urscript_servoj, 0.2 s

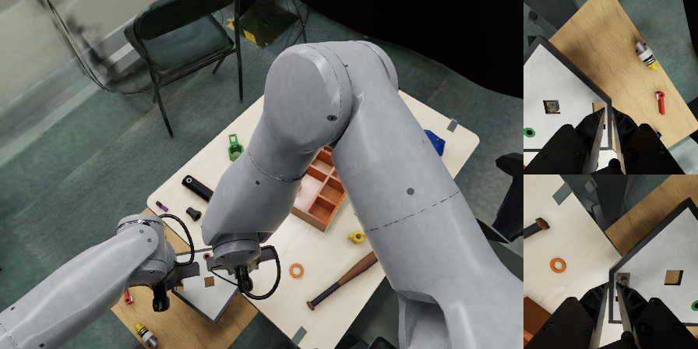R joints 16 -87 -66 -107 21 7 23, 285 -80 79, -1 0 -100, 32 95 0, 10. L joints 26 -56 8 -98 39 -37 -68, 335 72 82, -1 0 -100, 33 95 0, 10. Camera 91 -19 902, 41 -23 -88, -48 -88 0
servoj([0.2847, -1.5113, -1.1549, -1.8625, 0.3731, 0.1209, 0.3980]) # right
rq_move(223) # right
servoj([0.4625, -0.9854, 0.1354, -1.7051, 0.6826, -0.6542, -1.1782]) # left
rq_move(223) # left

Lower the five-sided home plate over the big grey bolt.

servoj([0.3035, -1.4752, -1.1891, -1.8813, 0.3465, 0.1083, 0.3768]) # right
rq_move(255) # right
servoj([0.4575, -1.0494, 0.1301, -1.6657, 0.6639, -0.6433, -1.1978]) # left
rq_move(255) # left
